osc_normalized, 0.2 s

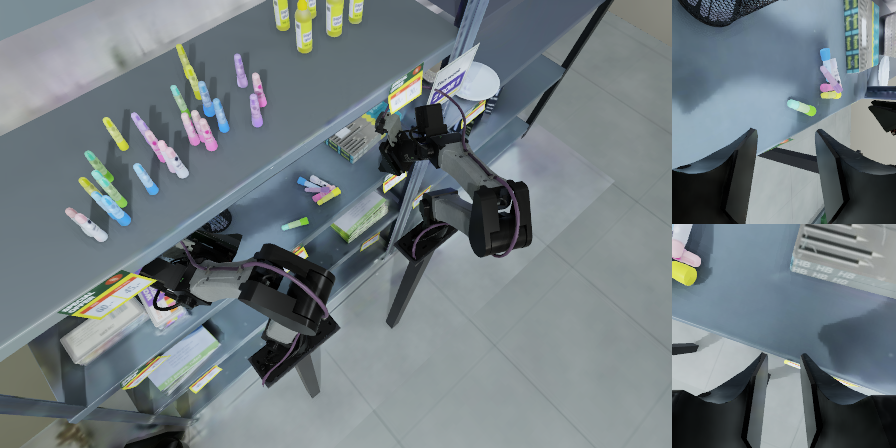R 217 -245 74, 73 29 -62, 37 -93 1, 26. L 257 214 104, 65 -63 -43, -6 -61 79, 47. Camera -228 296 967, 37 -31 -87, -64 -77 0

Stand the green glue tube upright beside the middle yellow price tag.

[0.000, 0.000, 0.000, 0.000, 0.000, 0.000, 0.41, 0.016, -0.090, -0.025, 0.094, -0.093, -0.151, -0.08]
